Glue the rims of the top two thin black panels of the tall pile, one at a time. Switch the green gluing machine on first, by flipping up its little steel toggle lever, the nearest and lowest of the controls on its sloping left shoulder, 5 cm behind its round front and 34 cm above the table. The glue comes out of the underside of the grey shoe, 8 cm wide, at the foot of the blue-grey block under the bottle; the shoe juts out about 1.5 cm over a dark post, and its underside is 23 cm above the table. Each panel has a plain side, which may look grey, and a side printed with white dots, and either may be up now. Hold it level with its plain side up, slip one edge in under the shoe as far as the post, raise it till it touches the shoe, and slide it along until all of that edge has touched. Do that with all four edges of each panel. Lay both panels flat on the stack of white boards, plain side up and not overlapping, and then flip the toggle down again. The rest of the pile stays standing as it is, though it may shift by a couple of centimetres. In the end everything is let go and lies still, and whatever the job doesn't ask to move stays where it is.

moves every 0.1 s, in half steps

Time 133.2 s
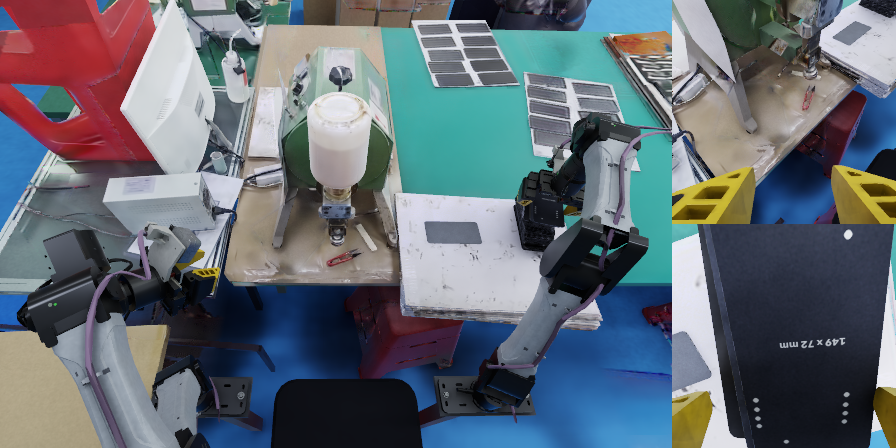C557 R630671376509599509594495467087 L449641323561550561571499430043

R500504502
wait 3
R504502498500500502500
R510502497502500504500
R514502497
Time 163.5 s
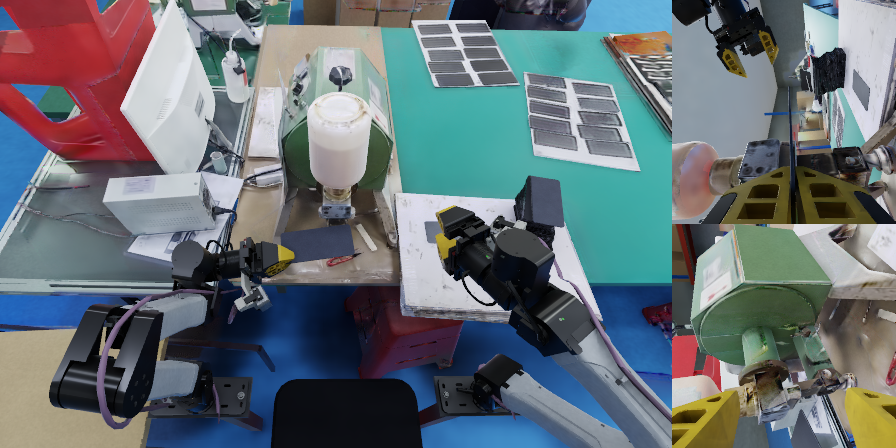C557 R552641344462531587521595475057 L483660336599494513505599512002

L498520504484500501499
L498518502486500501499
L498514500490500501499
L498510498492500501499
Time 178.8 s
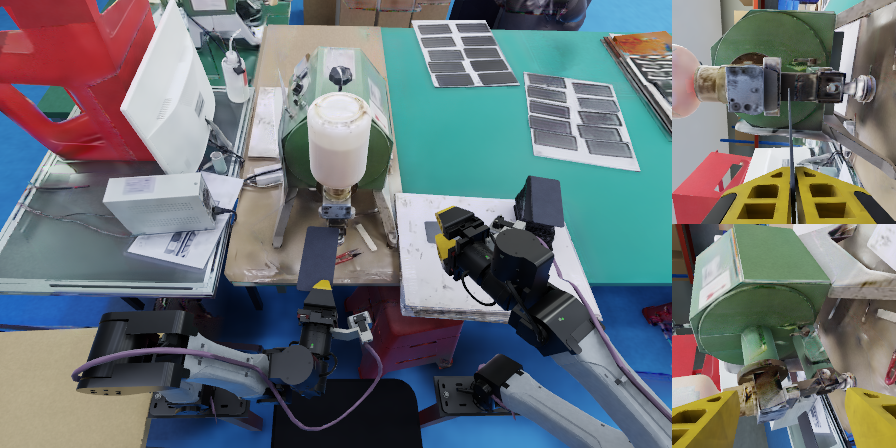C557 R552641344462531587521595475057 L499662324514497599508600502002

hold
hold
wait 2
L500498504
L501498512
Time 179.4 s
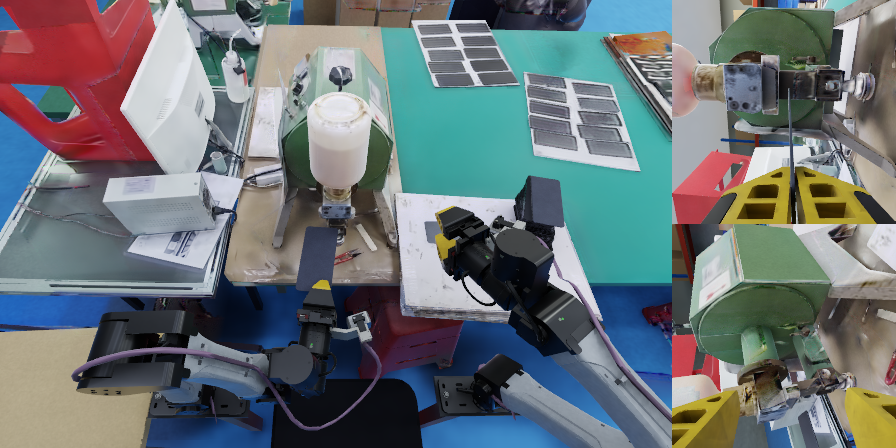C557 R552641344462531587521595475057 L498663324513497599507600502002

L501498514
L505498514
L507496513
L509496513500506500499
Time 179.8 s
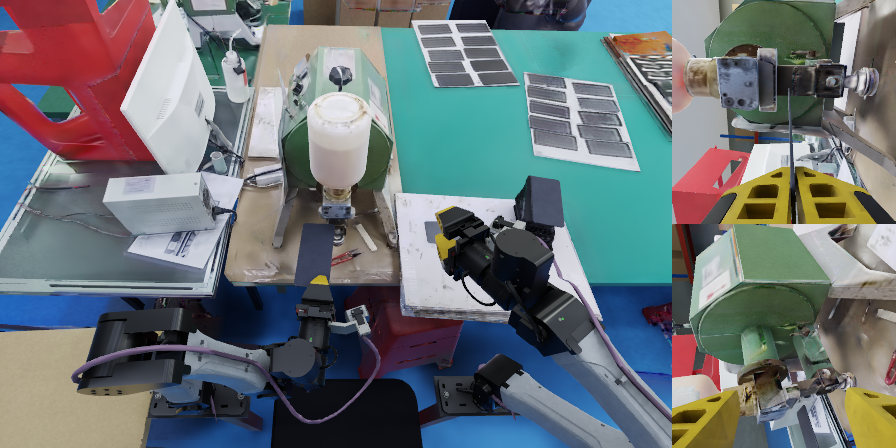C557 R552641344462531587521595475057 L497663327511497599508600502002

L509494513500506500499
L511494515500506500499
L511494511500506500499
L513494511500506500499
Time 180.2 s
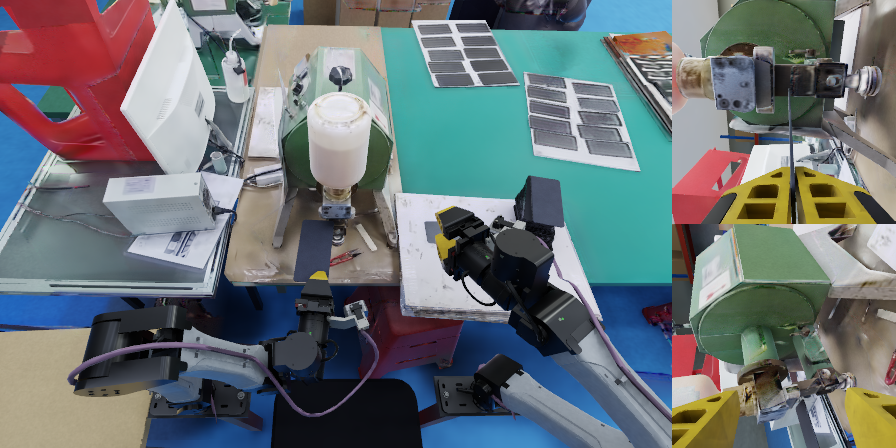C557 R552641344462531587521595475057 L497663329512498599506600502002

L513492513502506498499
L513490515502506498499
L513490517502506496499
L500500500500500500499
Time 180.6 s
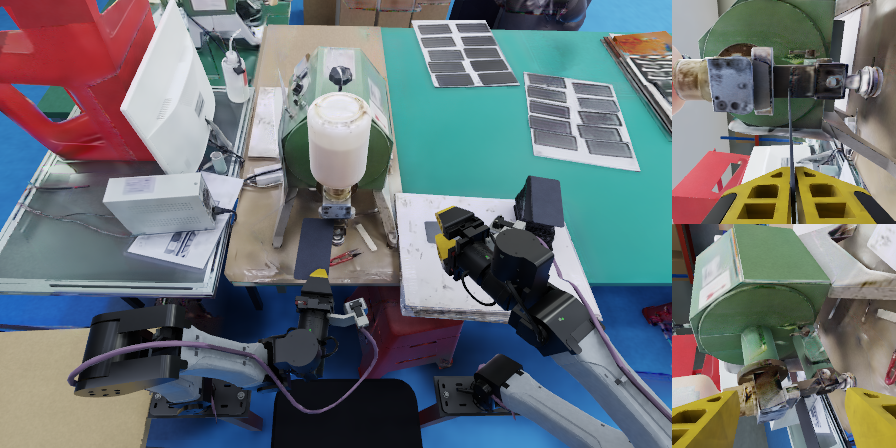C557 R552641344462531587521595475057 L497664330512498599506600502002

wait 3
L500500498
L500500496
L500500494
L501500492
L501500492
L499500494
L500498496
L502498496
L502498496
L502498496
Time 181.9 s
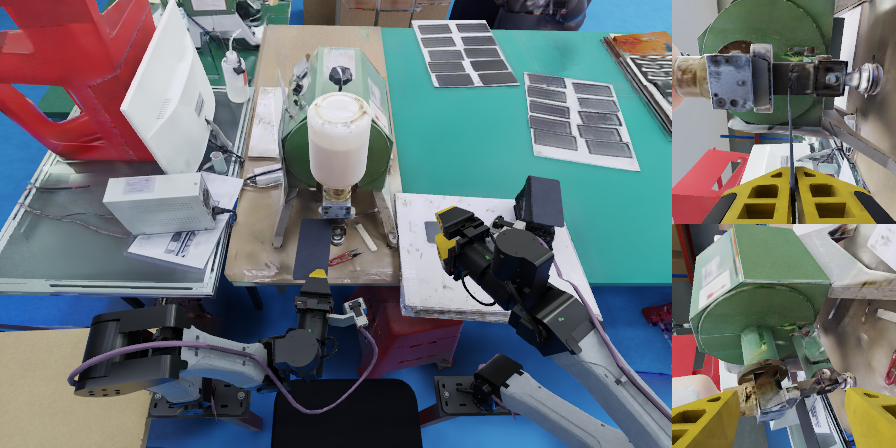C557 R552641344462531587521595475057 L496664330511498599506600502002

L502498496
hold
hold
hold
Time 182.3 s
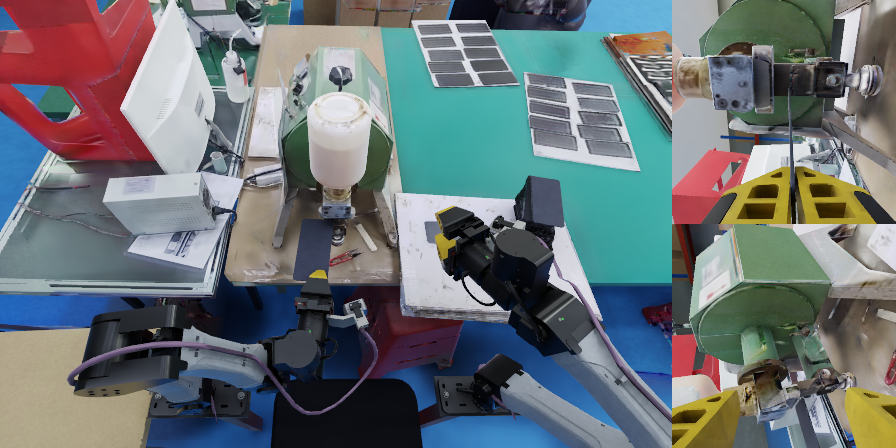C557 R552641344462531587521595475057 L497664330512498599506600502002

hold
L506500499500504498499
L514498499502508498499
L512498499502508498499
L512496499500506498499
L510494499
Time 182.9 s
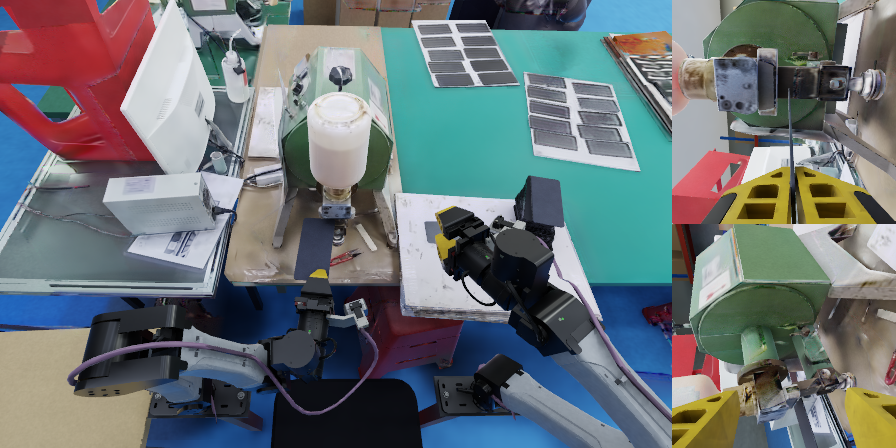C557 R552641344462531587521595475057 L497663330513497599508600502002

L510490499
L510484499
L510478499
L512474501
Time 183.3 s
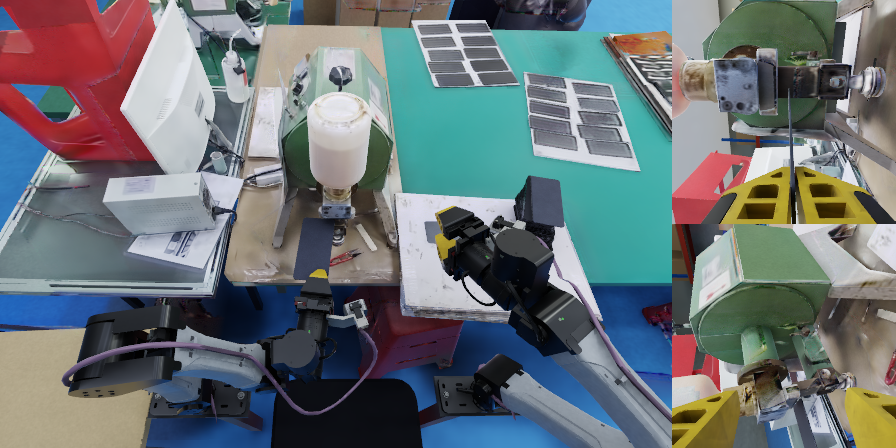C557 R552641344462531587521595475057 L497662330513497599506600502002

L512474501500504496499
L512474501
L510474501
L512474501
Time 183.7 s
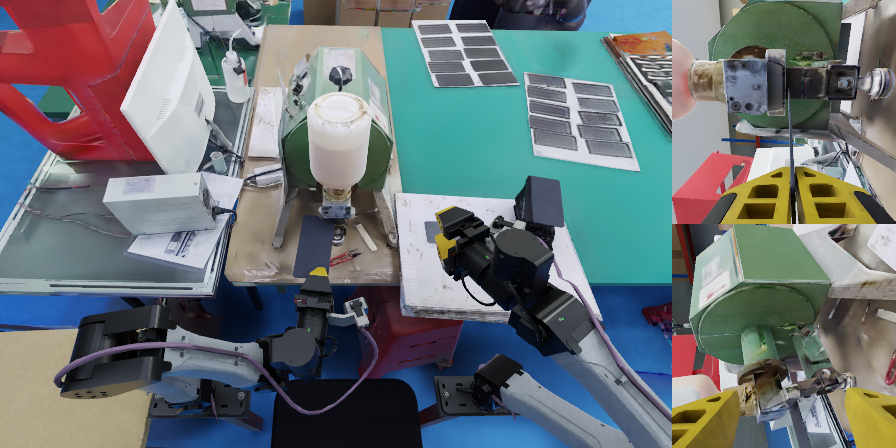C557 R552641344462531587521595475057 L497660330513497599506600502002

L512472501
L512472501
L512468501500504496499
L512464501501504492499
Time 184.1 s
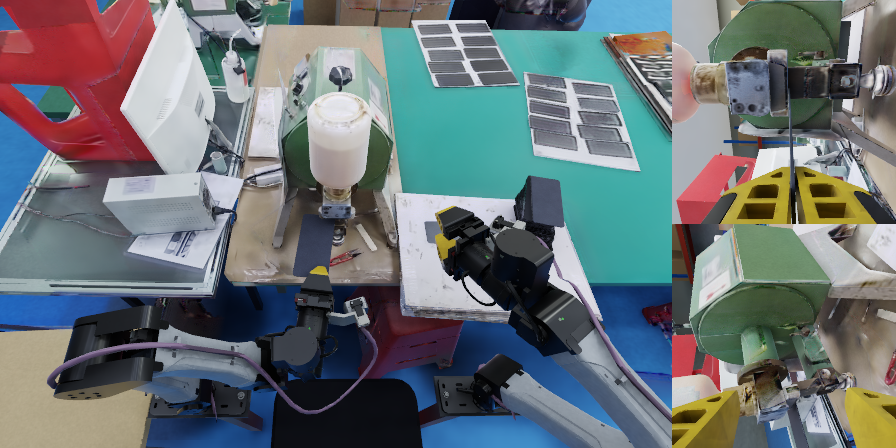C557 R552641344462531587521595475057 L497659330513498599503600502002

L512466501501504490499
L500500500500500500499
hold
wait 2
L510500499500504494499
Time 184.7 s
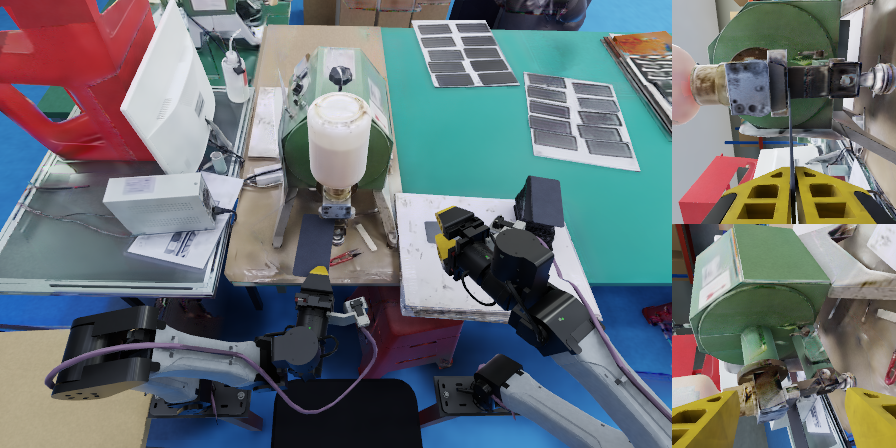C557 R552641344462531587521595475057 L497659330513498599502600501002

L520500498501506488499
L530498497501506488499
L539498495501508492499
L543492496502506496499
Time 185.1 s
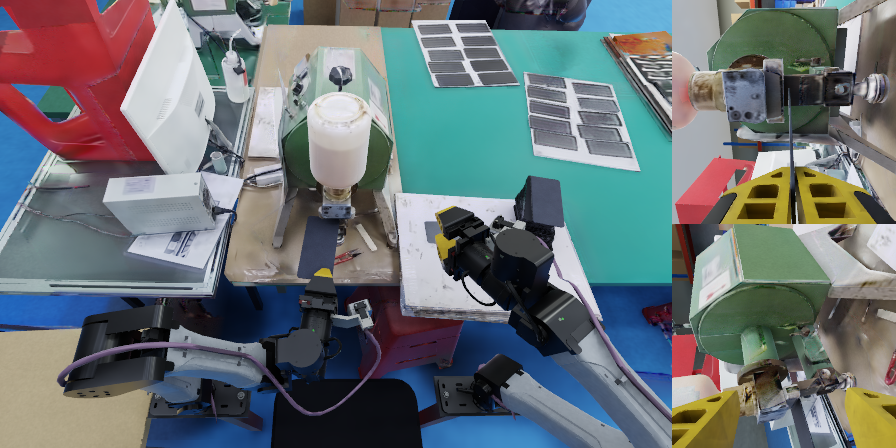C557 R552641344462531587521595475057 L500660329515498599503600502002

L545486494502504498499
L547488496502504502499
L543488496
L540492497502500504499
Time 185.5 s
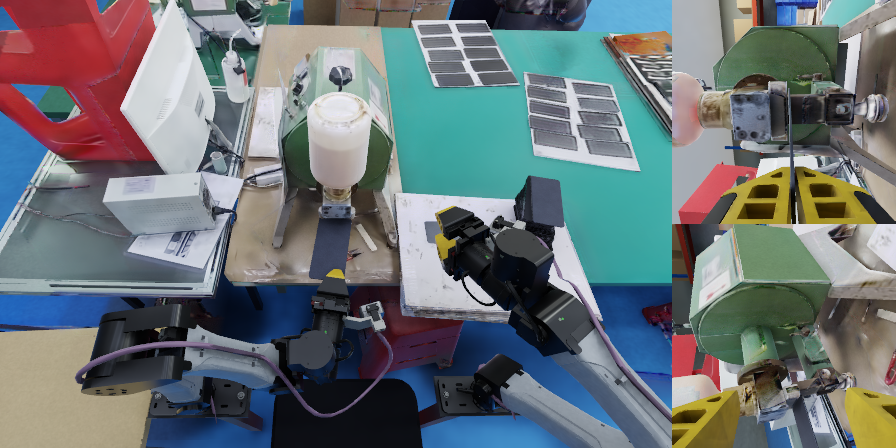C557 R552641344462531587521595475057 L506659328516497599503600502002

L542496497501500506499
L542498497501500508499
L540496497501500506499
L528494498
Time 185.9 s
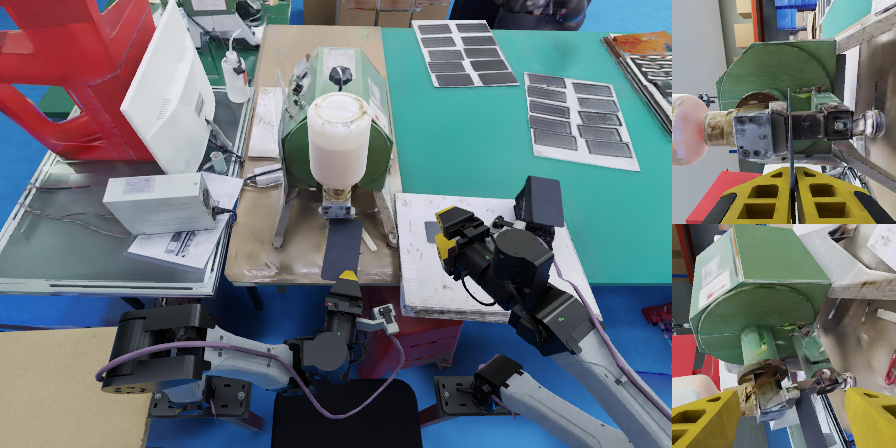C557 R552641344462531587521595475057 L511660328517497598499600503002

L518494499
L510494501
L508494501
L506504495
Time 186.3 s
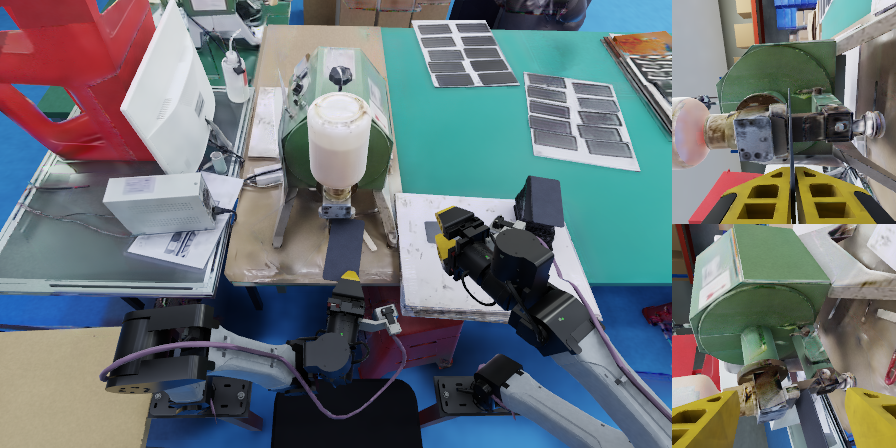C557 R552641344462531587521595475057 L512660327517497599498600503002

L505514486500504500499
L493518469500516500499
L478518454500526500499
L466510455498534498499
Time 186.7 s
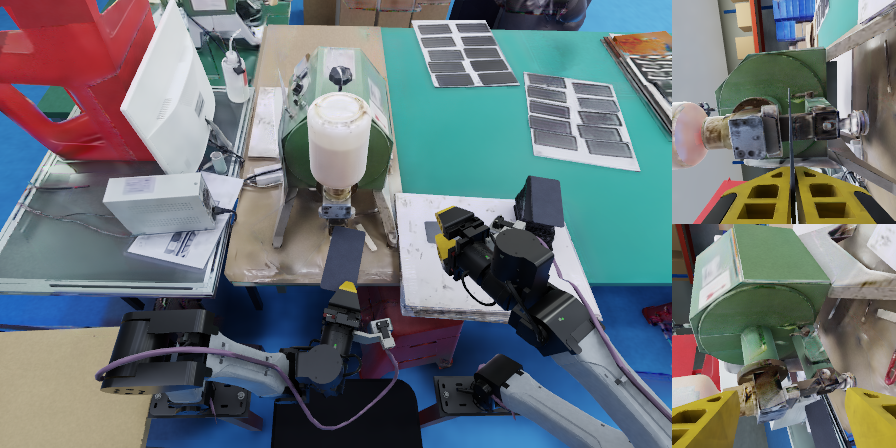C557 R552641344462531587521595475057 L510663322525498597496600504002

L463488461497540492499
L468478477497540492499
L475486486496542500499
L484492499498540506499
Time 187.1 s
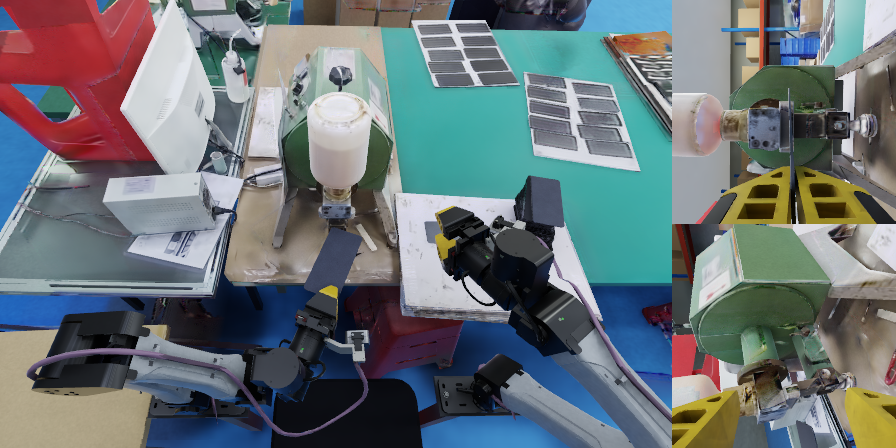C557 R552641344462531587521595475057 L503657318542495591505600503002

L487498507497540512499
L487502513497538514499
L491506511497538518499
L493510509495540518499
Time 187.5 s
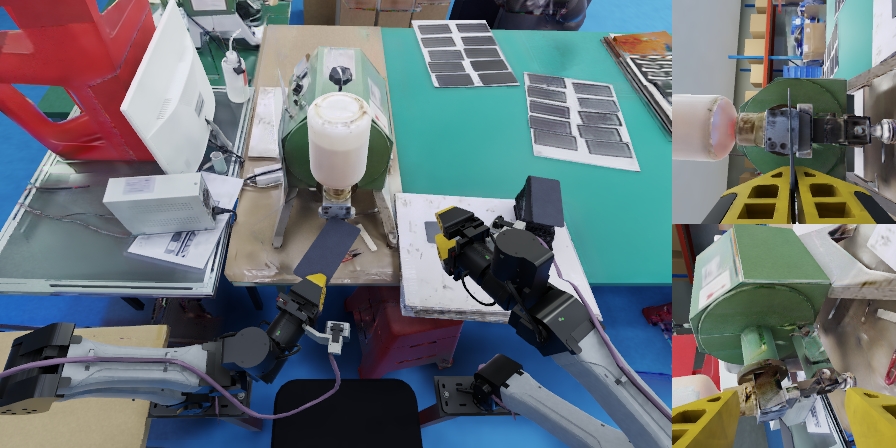C557 R552641344462531587521595475057 L498651322555494584506600503002

L495514508494540520499
L504520504467532481499
L510522503438522445499
L514520499413514412499
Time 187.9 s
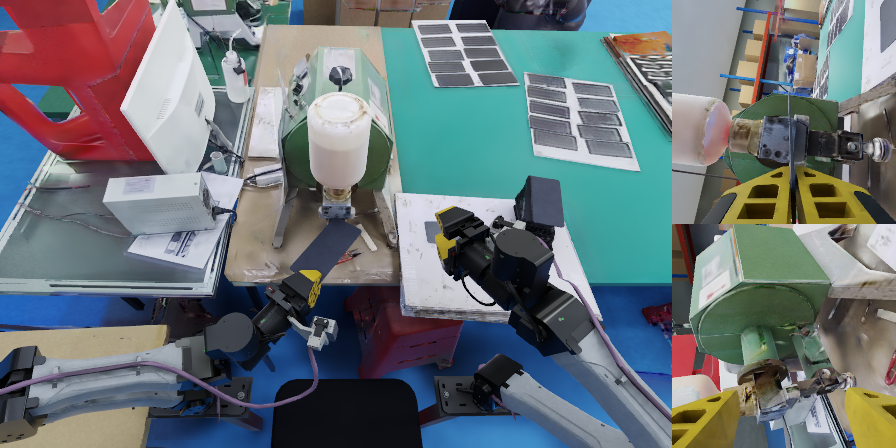C557 R552641344462531587521595475057 L496651322565497576519597487002

L510518501398510397499
R479508482503492506500 L504508500393506387499
R457516466507484511500 L500500502392504381499
R442522453511480515500 L500496502390502378499
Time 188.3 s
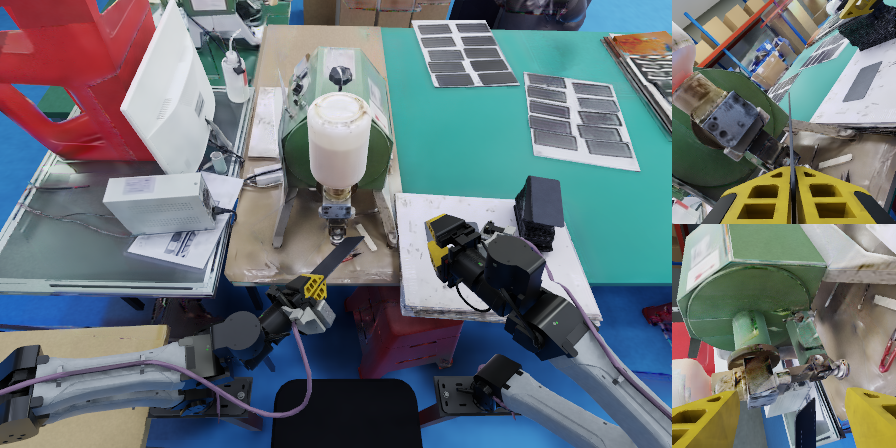C557 R547646341455532584523594476057 L498654322567502574559559445002

R442512455514482519500 L498494502390500376499
R445502459518486524500 L498494502388500376499
R445496463518488526500 L498494504388500376499
R445500463518488526500 L498494504388500376499
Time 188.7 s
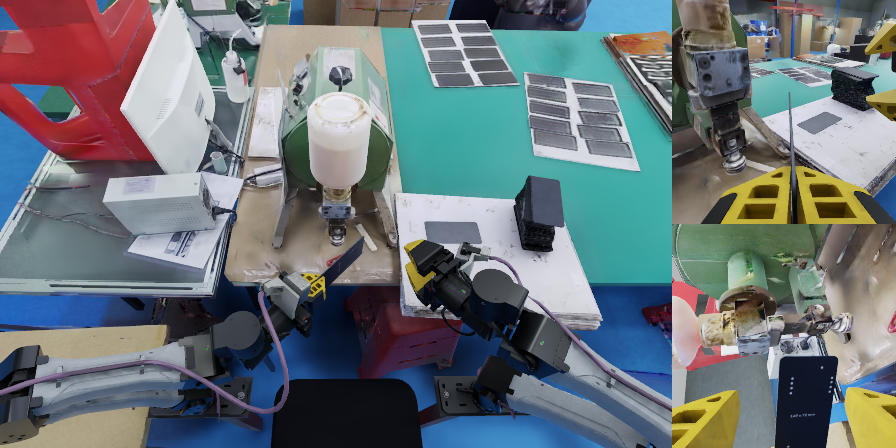C557 R536650331441524577519597485057 L498654322567502574573485434002

R445496463518488528500 L498492504390500376499
R453490466516490527500 L498492502395498383499
R458484472516492527500 L498492502406498394499
R466480479514494525500 L498494502419498409499
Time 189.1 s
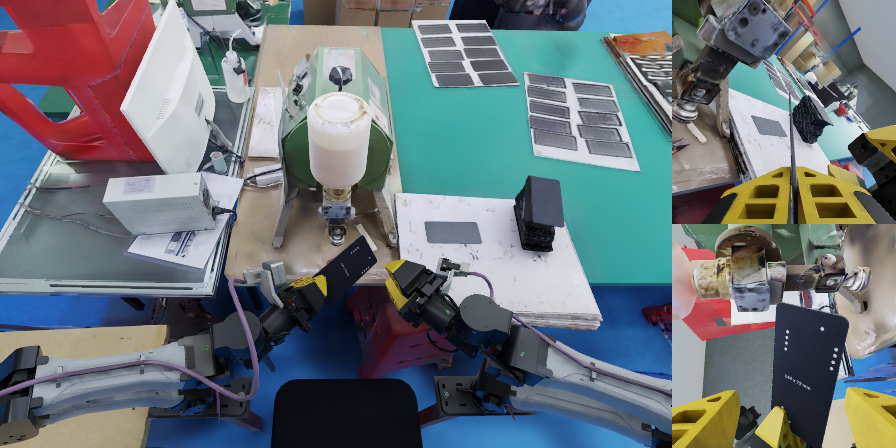C557 R527653324432514572513599493057 L498654322567502574548423458002

R481482492508500521500 L498494504445498437499
R485484493509500517500 L496494504454498448499
R485484493507500517500 L496494504462498455499
R483492489507498513500 L498494504463498459499
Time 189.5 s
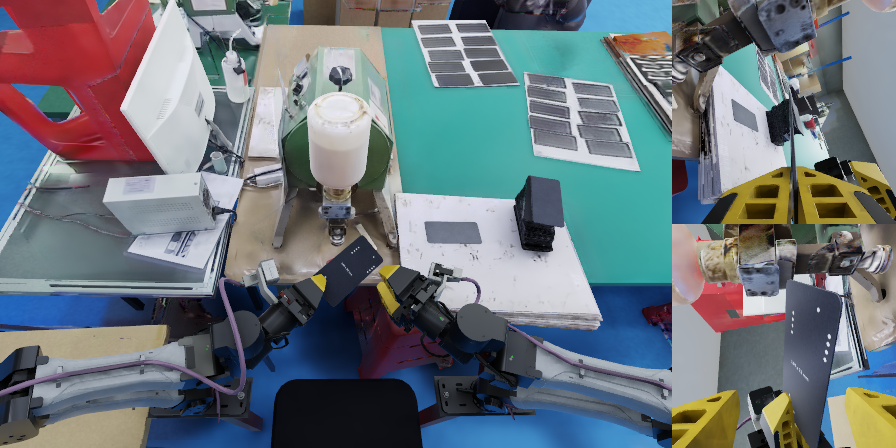C557 R523653321429507570507600496057 L498654322567502574526406479002

R485496491505498510500 L498494504469498463499
R489494493505498510500 L498494504471498467499
R489494493505498508500 L498494504474498470499
R489494493505498508500 L498494504474498472499
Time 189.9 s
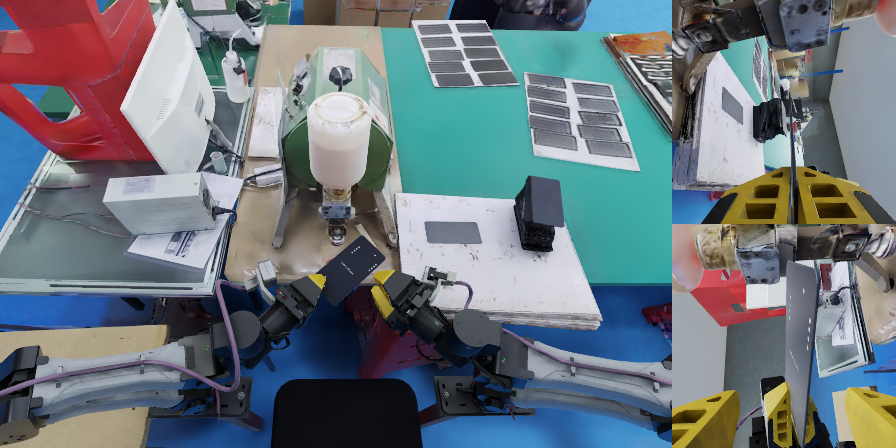C557 R521654320427504568504600498057 L498654322567502574511401492002

R489496491505498506500 L498494504476498474499
R494496496505498506500 L498494504484498481499
R498494500506500504500 L498494504489500489499
R502492502 L498494504495500494499
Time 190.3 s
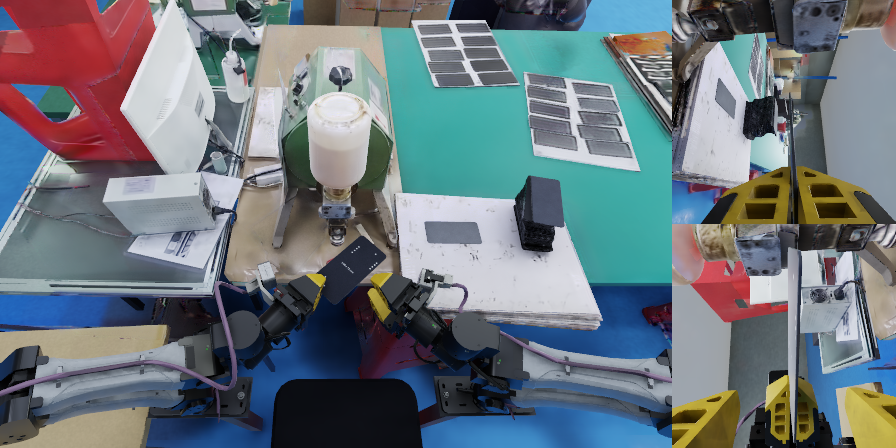C557 R520654319426502567501600499057 L498654322567502574503400500002

R500494502 L498494502
R502496502 L498494504
L496494504
L498494502
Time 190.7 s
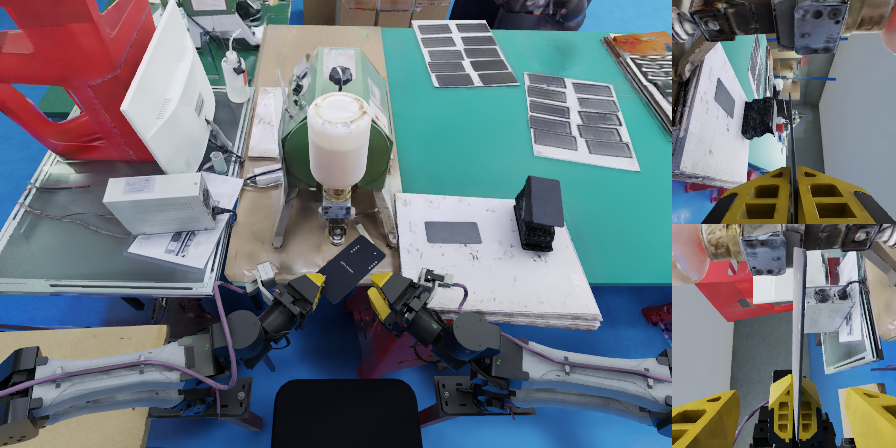C557 R520653319426501567501600500057 L498654322567502574501400501002

L498494502
L500496500
hold
R496502504
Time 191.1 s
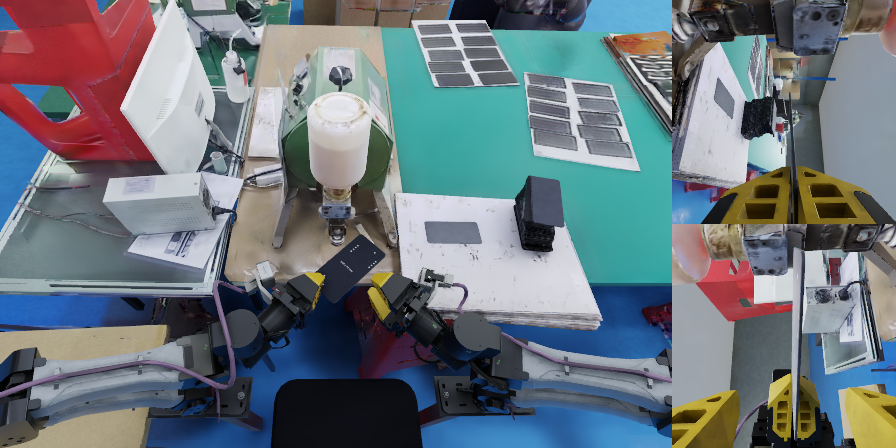C557 R520653319426500567501600501057 L497654322567502574501400501002

R491502507
R489502509
R487500511498502500500
R487494511
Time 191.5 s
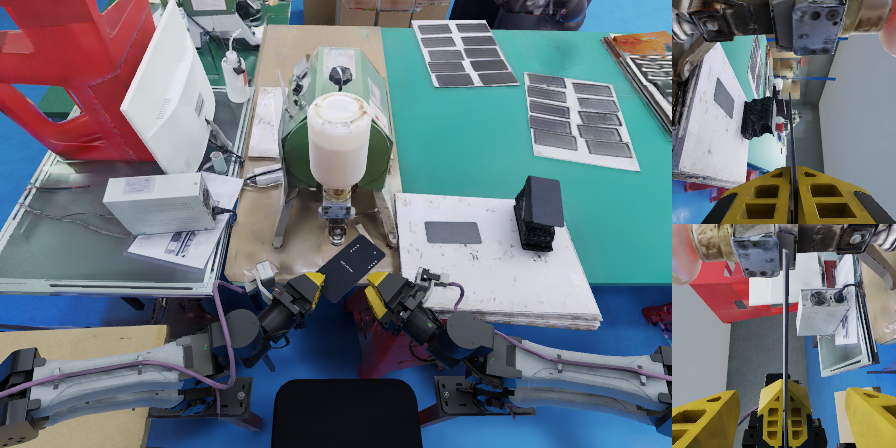C557 R518655320427502568503600500057 L497654322567502574501400501002

R487488509
R489482511501502506500
R487476513501502508500
R487472511501500508500
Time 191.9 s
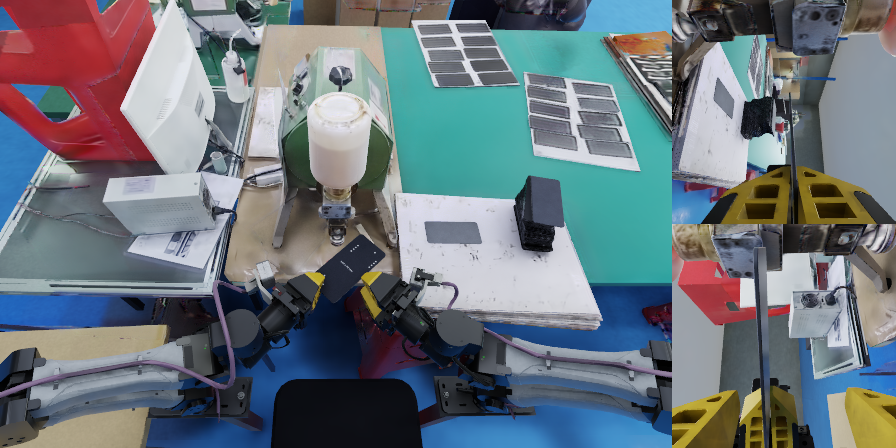C557 R516658322428505569506600499057 L497654322567502574501400501002

R487472511501500508500
R485468511501500510500
R483468511501500510500
R483470511501500508500
